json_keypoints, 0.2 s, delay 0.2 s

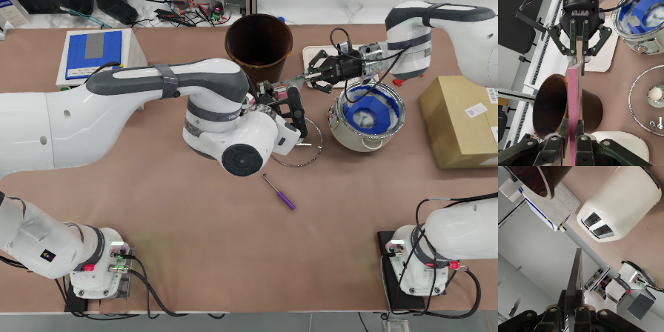R 466 -140 312, -14 96 -22, -67 -26 -70, 10. L 361 -49 373, 77 -24 -59, -64 -31 -71, 9. Camera -94 17 1061, 35 0 -94, -1 -100 -1
{"right": {"points": [482.0, -255.6, 339.1, 475.6, -136.0, 322.5, 455.8, -143.7, 301.7]}, "left": {"points": [268.4, -20.3, 444.1, 351.6, -53.8, 363.0, 369.9, -45.0, 383.2]}}

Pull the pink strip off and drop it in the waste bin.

{"right": {"points": [480.9, -254.7, 338.5, 471.0, -136.4, 318.7, 457.5, -141.6, 304.5]}, "left": {"points": [249.8, -14.8, 458.0, 335.9, -46.9, 380.2, 348.7, -40.8, 394.4]}}
